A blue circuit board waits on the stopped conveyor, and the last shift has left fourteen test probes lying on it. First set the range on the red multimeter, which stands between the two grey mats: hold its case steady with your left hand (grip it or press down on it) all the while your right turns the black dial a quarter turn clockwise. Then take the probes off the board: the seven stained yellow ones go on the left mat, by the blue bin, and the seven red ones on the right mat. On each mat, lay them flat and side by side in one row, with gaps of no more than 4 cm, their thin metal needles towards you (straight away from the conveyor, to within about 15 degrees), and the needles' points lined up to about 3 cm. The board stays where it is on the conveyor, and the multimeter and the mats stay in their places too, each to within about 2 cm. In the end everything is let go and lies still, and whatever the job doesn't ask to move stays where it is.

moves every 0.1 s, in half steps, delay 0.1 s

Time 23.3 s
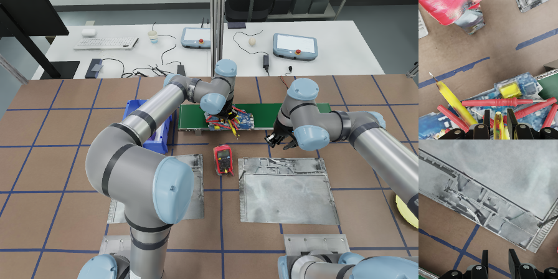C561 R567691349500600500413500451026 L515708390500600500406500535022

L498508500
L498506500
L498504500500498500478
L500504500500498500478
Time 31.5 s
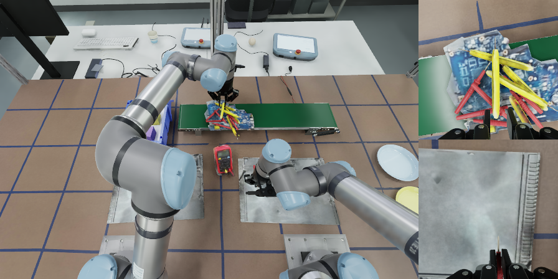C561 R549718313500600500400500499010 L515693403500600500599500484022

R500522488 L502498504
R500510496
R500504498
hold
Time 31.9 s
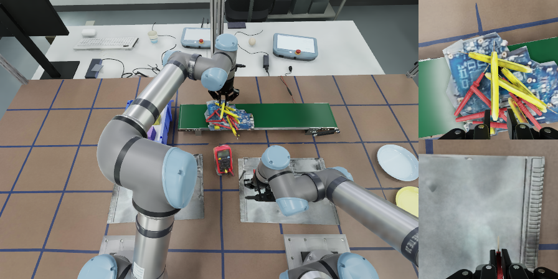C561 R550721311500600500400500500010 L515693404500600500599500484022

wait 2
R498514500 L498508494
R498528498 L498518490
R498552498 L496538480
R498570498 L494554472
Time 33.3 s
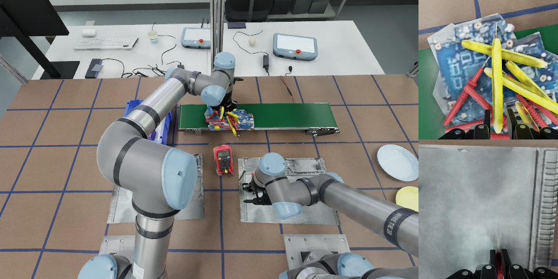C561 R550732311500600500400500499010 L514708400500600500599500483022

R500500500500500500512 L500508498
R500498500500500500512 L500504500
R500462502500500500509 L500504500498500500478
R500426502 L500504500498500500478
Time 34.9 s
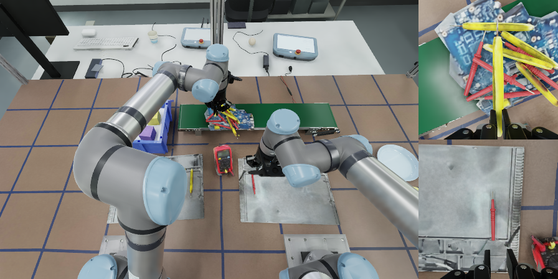C561 R549694324500600500400500499022 L506695390500600497589499454009

R482496540500490500500 L349492313492672492491
R466498568500482500500 L343496307492678490491
R443500616500472500500 L339498301492684488491
R423502656500464500500 L333498293492692484491
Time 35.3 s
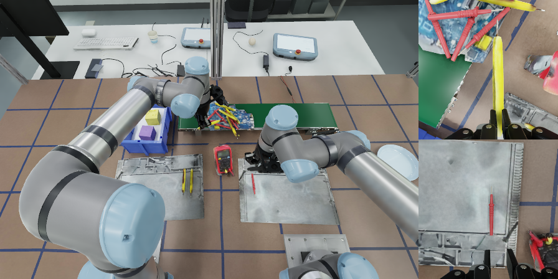C561 R548693328500600500400500496022 L489693370500600494544495410009

R409502686500458500500 L335500297490698482491
R399504704500454500500 L339500299490706480491
R395504715500452500500 L361504325490712478491
R393506719500450500500 L381508349490720474491
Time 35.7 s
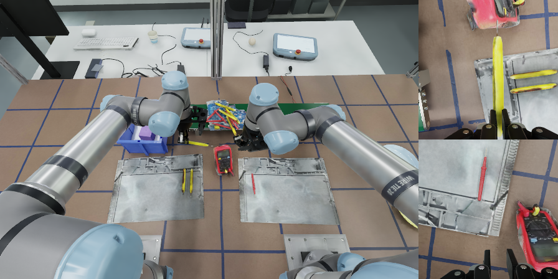C561 R538692349500600500402500480022 L474693352500600491483491402009

R391506721500450500500 L409540380490726472491
R391506721500450500500 L432572410490730470491
R395506713500452498500 L452618434490708470491
R399508704500454498500 L466660452490688472491
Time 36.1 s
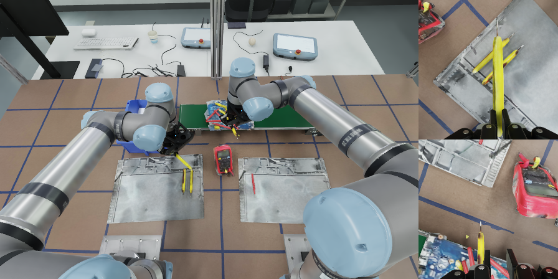C561 R525692376500600500408500460022 L464695340500599487427492432009

R415508668500462498500 L478672466492650478491
R431508638500472500500 L484674476494610484491
R452508592500482500500 L490638482496572488491
R470506558500490500500 L494592488498540494491
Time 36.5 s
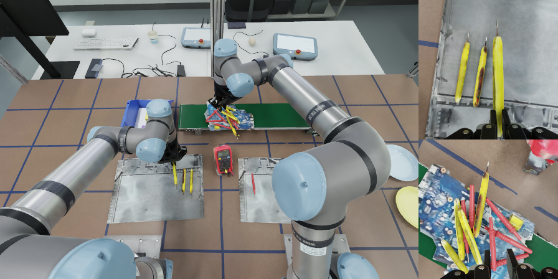C561 R514692397500600501416500445022 L461712336500599484401498486009

R482506530500494500500 L496552492500520496491
R490506514 L498526496500510498491
R494506506 L498512498
R496506502 L500506498
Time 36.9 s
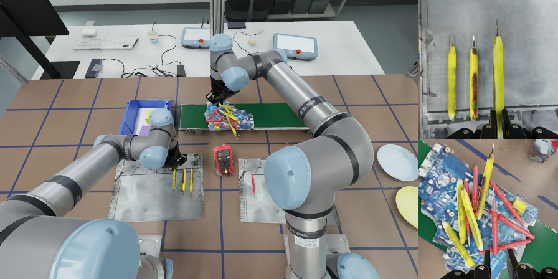C561 R512692403500600501418500443022 L460720335500599483400500499009

R498504500
hold
hold
hold
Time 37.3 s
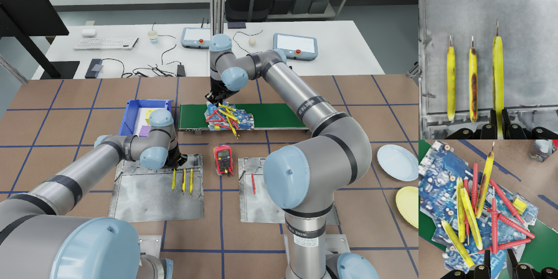C561 R511693403500600501418500442022 L460721334501599483400500500009

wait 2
R500516500 L498514500
R498532500 L498528502500498502491
R496568500 L498552502
R494602500 L498572502500496502491
R496614500 L498566500
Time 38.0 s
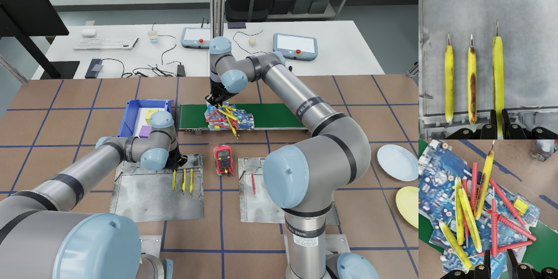C561 R511697403500600501418500442022 L460724335500599483400500499009

R496614500 L498556500
R498590500 L498538500
R500566500 L500522500
R500540500 L500512500
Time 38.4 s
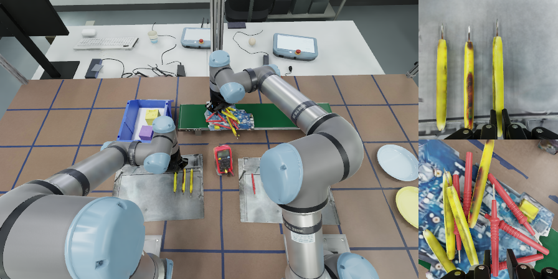C561 R511709403500600501418500442022 L460731335500599483400500498009

R500524502 L500506500
R500512502 L500504500500498500514
R500506502 L500504500500500500513
R500504502498500500478 L500500500500500500513
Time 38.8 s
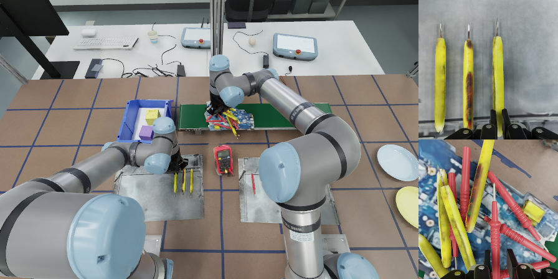C561 R511713403500600501418500442022 L460732335500599483400500498009

R500504502498500500478 L498498500500500500513
R500500502498500500478 L500462500504500500508
L500426500508500500500
R500472500500500500487 L500368502518502500500
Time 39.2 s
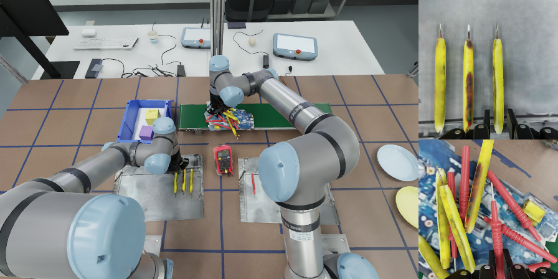C561 R510714403500600500418500442011 L460731334500599484400500498022

R500450500500500500490 L500322504530502500500
R502414496500500500490 L500304504530502500500
R504382494502500500490 L500300502528502500500
R522382464502506500490 L498332500520502500500
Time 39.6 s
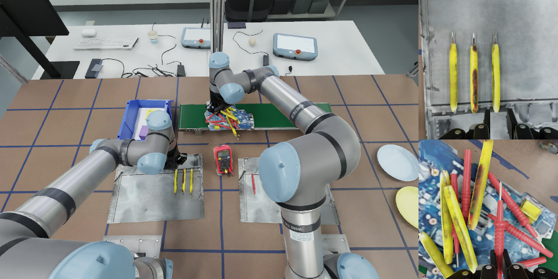C561 R511709403500600499418500442010 L460713335500600493400500498022

R540390436502512500490 L498364500512502500500
R569420390502524500490 L498408500506502500500
R593448350500532500490 L500442500
R611470321502540500490 L500468500
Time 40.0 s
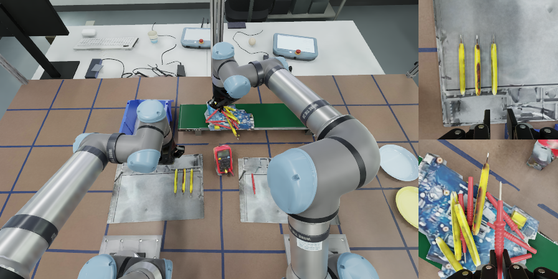C561 R515696396500600499416500446010 L460696335500600499400500499022

R621484303502546500490 L500482500
R625492293502548500490 L500490500
R627498289502550500490 L500492500
R629502287500550500490 L500494500
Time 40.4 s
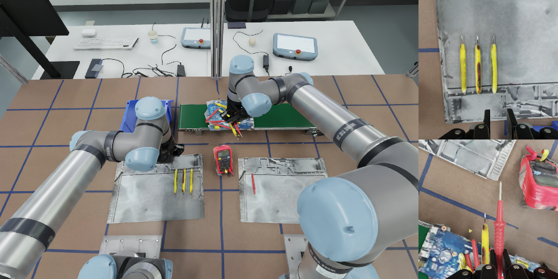C561 R529694374500600500407500462010 L460693335500600499400500499022

R629508285500550500490
R627542289500548500490
R625576293502548500490
R609622319502542500490
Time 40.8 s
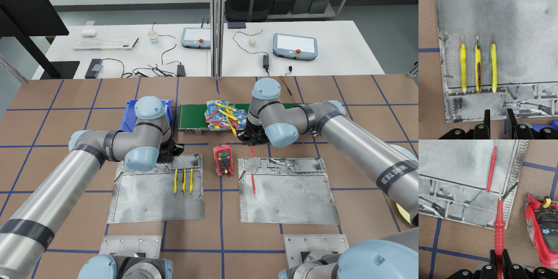C561 R546696345500600499401500484010 L460693335500600500400500499022

R593656346502534500490
R565654388502524500490
R544640424500514500490
R526600454500508500490
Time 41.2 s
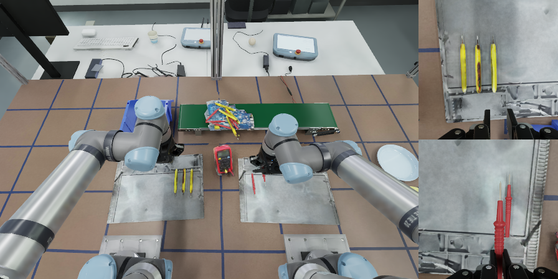C561 R557713328500600500400500498010 L460693335500600500400500499022

R514566474
R506538486
R502520492
R502510496
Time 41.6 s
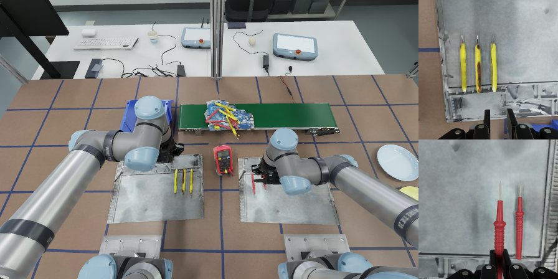C561 R558721326500600500400500499010 L460693335500600500400500499022

R500504496
hold
hold
hold
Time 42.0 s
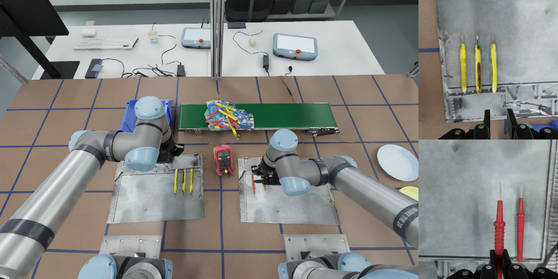C561 R559722325500600500400500499010 L460693335500600500400500499022

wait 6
R502516502
R502530502500498500490
R502554502
R502574500498494500490
R502568500
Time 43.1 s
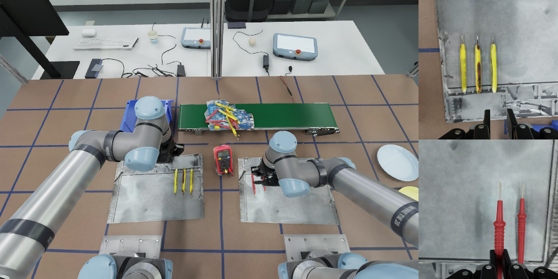C561 R558724325500600500400500499010 L460693335500600499400500499022

R502558498
R502538498
R500524498
R500514498
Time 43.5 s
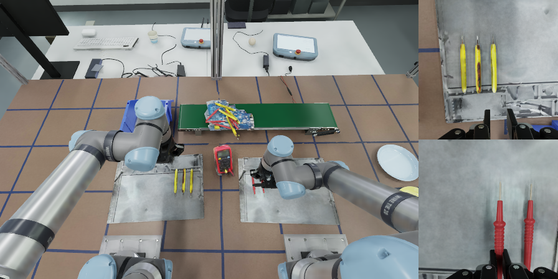C561 R559731325500600500400500497010 L460693335500600499400500499022

R500508500
R500506500500500500514
R500506500500500500512
R500502500500500500512
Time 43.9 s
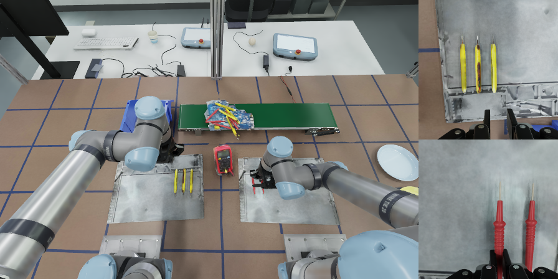C561 R559732325500600500400500497010 L460693335500600499400500499022

R500498498500500500512
R500462498500502500510
R500424498
R496366508500506500500
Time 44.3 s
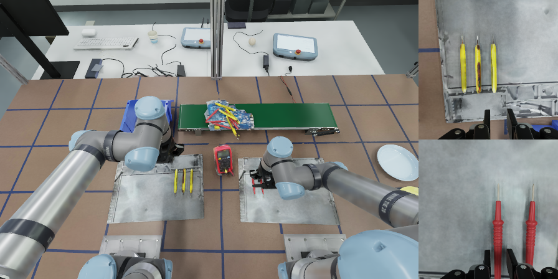C561 R559732325500600499400500497022 L460693335500600499400500499022

R492320516502508500500
R468302552502520500500
R446296584502528500500
R421328628502538500500
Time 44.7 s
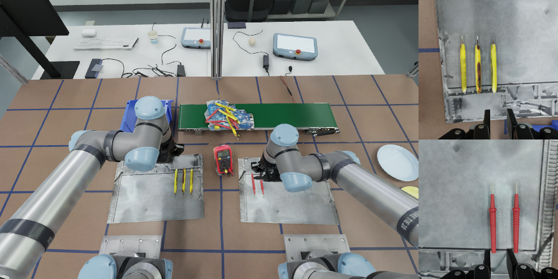C561 R557714328500600500400500501022 L460693335500600499400500499022

R399360660500544500500
R385406683500550500500
R375442697500552500500
R371468703500554500500
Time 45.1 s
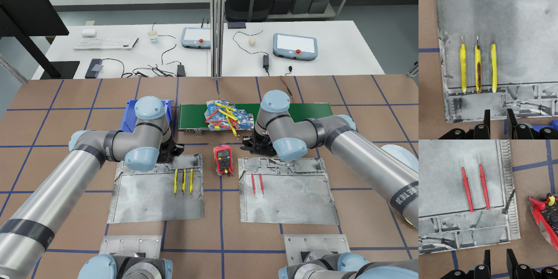C561 R546696346500600500402500518022 L460693335500600499400500499022

R369484707500554500500
R369494709500554500500
R369498709500554500500
R369500707500552500500
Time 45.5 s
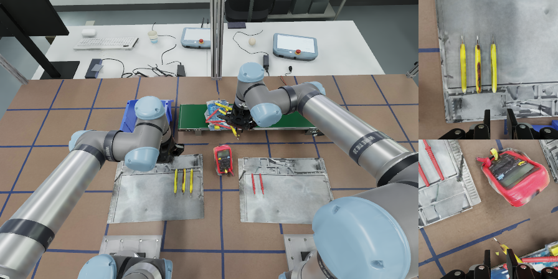C561 R531693371500600500408500540022 L460693335500600499400500499022

R371500705500552500500
R383500685500546500500
R395500665500542500500
R421500622500530500500
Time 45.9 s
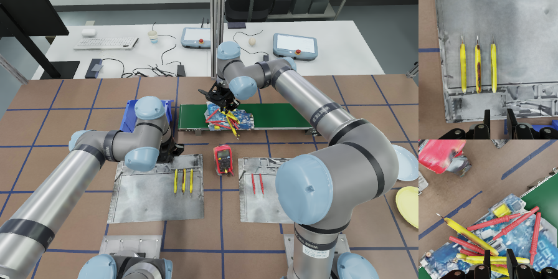C561 R516693396500600500419500558022 L460693335500600499400500499022

R444500586500520500500
R466500552500512500500
R480498528500506500500
R490498514
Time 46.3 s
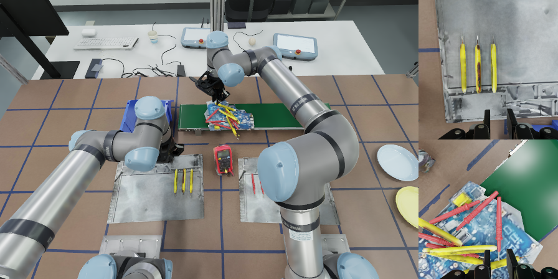C561 R508693409501600500425500567022 L460693335500600499400500499022

R494498506
R498498502
hold
hold
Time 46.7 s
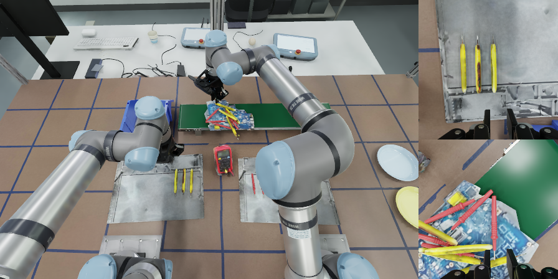C561 R507693409501600500426500567022 L460693335500600499400500499022

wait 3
R498516496
R496532494
R494574490
R492608488
R492622490
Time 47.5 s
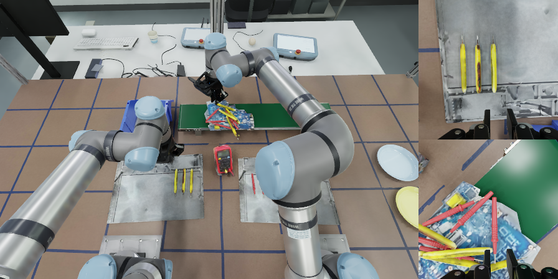C561 R507697409500600500426500567022 L460693335500600500400500499022

R494624492
R496598494
R498570496
R500544498
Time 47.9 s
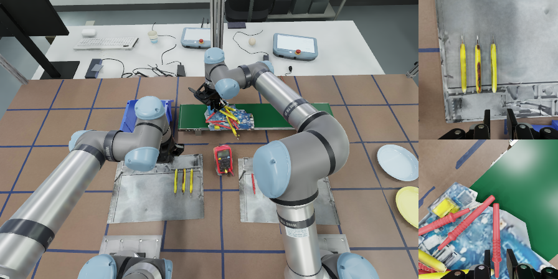C561 R506712408500600500426500567022 L460693335500600500400500499022

R500526498
R500514498
R500508500
R500506500500502502478
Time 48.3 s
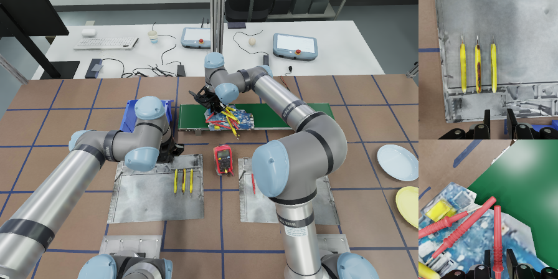C561 R506714408500600500426500567022 L460693335500600500400500499022

R500506500500502502478
R502504500500500502478
R502500500
R502472500500500500487
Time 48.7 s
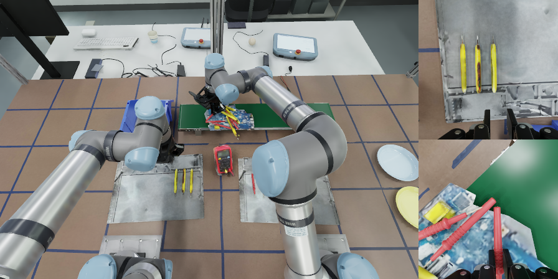C561 R506715407500600500426500567012 L460693335500600500400500499022

R502446500500500500488
R504406496500498498488
R506370496502498500488
R526370466502476500490
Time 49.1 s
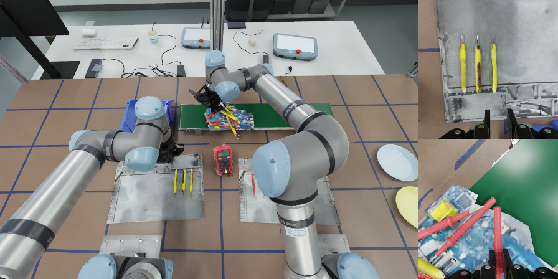C561 R506711407500600499426500567012 L460693335500600500400500499022

R544380438502454500490
R575412394502414500490 L502500504500498500500
R601442358500380500490 L504500508
R619466329500354500490 L524500538500484500500
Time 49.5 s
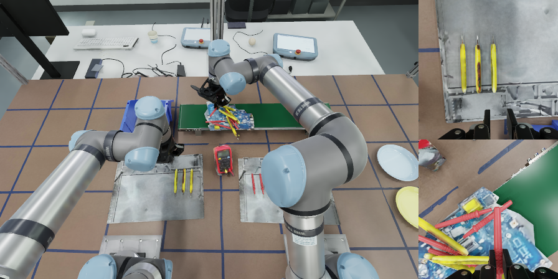C561 R512696399500600500412500548012 L460693335500600500400500499022

R631480313502336500490 L542502566500470500500
R637490303502328500490 L573502612500454500500
R641494297502322500490 L595502648500440500500
R645500289502316498490 L613502675500432500500
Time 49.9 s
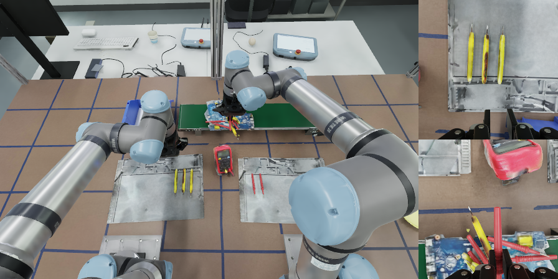C561 R525694380499600500400499494012 L465693342500600500401500488022

R649506283502312498490 L625504693500426500500
R653538277502306498490 L631506699500424500500
R657570271502300498490 L635506703500422500500
R659610267502294498490 L637506705500422500500
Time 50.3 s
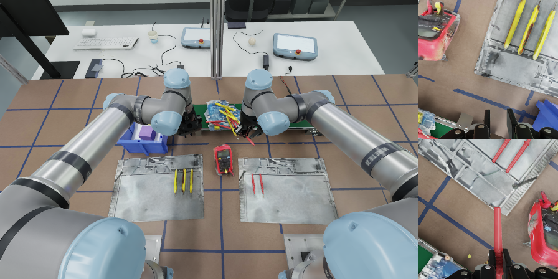C561 R542695356500600500430500428012 L481692368500600500410500456022

R663646263502286500490 L637506705500422500500
R651660279500280498490 L637506705500422500500
R641666291500272498490 L637506705500420500500
R615644325500264498490 L629506695500424500500
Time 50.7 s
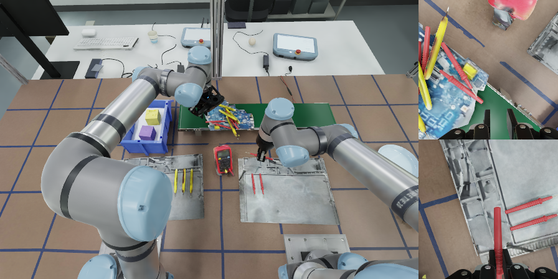C561 R554704339500600500478500402012 L495692390500600500427500432022

R593622358502256498490 L623506683500428500500
R571594388502250498490 L599508648498444500500
R554570416502242498490 L579508616498458500500
R538550438502252498490 L552508574498474500500
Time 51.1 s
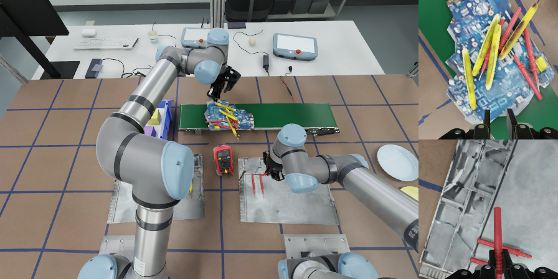C561 R563716326500600500541500409012 L509692413500600501450500414022

R528536456502260498490 L532506544500486500500
R520526468502296498490 L516506522500494500500
R514518478500332500490 L508506510
R510512486500372500490 L504506504
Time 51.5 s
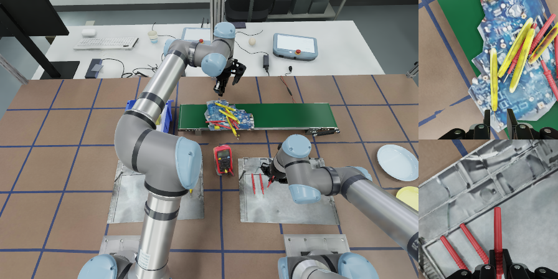C561 R567720320500600500593500463012 L514693420500600501457500410022

R506506490500410500490 L502506502
R504502496500448500490 L502504500
R502500498502474500490
R502498500502488500490
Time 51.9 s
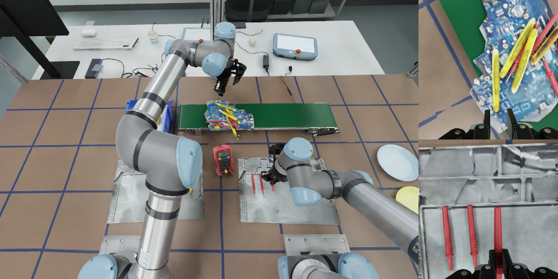C561 R567722319500600500600500497012 L515693420500600500457500410022

hold
hold
hold
hold
